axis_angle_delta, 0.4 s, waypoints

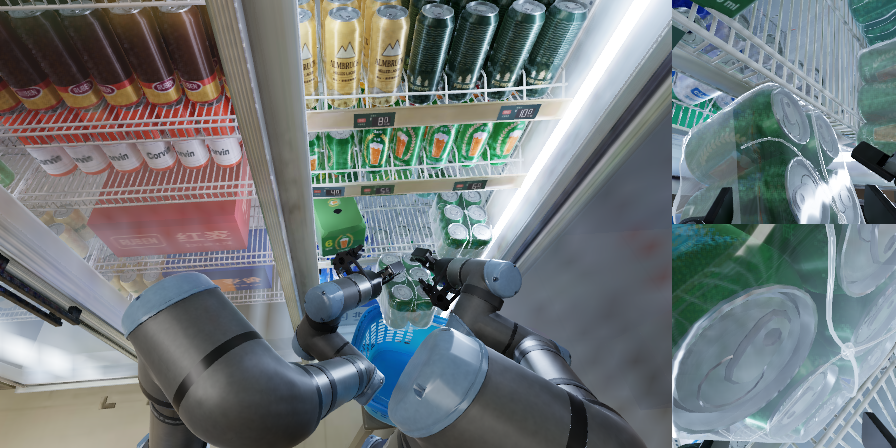R 568 -247 14, 53 30 -80, 46 69 56, 88. L 537 -153 30, 53 -59 -61, 15 -64 75, 87. Camera 73 2 890, 60 0 -80, -1 -100 0

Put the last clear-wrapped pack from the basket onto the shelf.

right position: 0.0 0.3 -0.1; gripper: 8.7
left position: 0.1 -0.5 0.1; gripper: 8.8
